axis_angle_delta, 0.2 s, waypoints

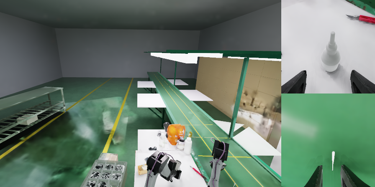R 281 -493 -3, 2 -1 -100, -97 -25 -2, 21. L 304 -129 45, 55 -64 -53, -76 -65 0, 55. Camera -575 336 1035, 95 -15 -28, -16 -99 0

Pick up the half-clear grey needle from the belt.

right position: 0.1 -1.0 -0.2; rotation: -0.25 -0.26 -0.93 1.1; gripper: 2.1
left position: 0.4 -0.6 -0.4; rotation: 0.84 0.02 0.54 0.5; gripper: 5.4
